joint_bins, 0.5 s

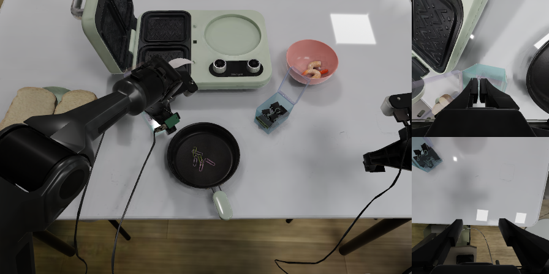R joints -12 73 -51 0 58 -16, 251 -337 141, 22 -6 -97, 8 -99 8, 70. L joints -31 121 -89 23 55 14, 426 136 48, 30 23 -92, -76 -52 -38, 2. Camera 17 10 680, 47 0 -88, -1 -100 0

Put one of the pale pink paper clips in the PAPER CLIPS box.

128 128 128 128 128 128 213 128 127 129 128 128 128 1
